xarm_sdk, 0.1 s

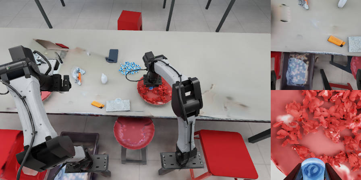R 405 -110 102, 13 1 -99, -1 -100 -1, 28. L 273 331 312, 45 0 -89, 1 -100 1, 98. Camera -113 4 844, 56 -2 -83, -3 -100 0
right.set_servo_cartesian([404.8, -109.7, 102.4, -179.3, -7.3, -0.4])
right.set_gripper_position(238)
left.set_servo_cartesian([272.9, 331.1, 312.4, 179.5, -26.9, 0.9])
left.set_gripper_position(850)

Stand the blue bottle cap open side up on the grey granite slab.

right.set_servo_cartesian([397.4, -95.9, 120.8, -178.1, -8.6, 14.4])
right.set_gripper_position(191)
left.set_servo_cartesian([272.9, 331.0, 312.4, 179.4, -26.8, 0.8])
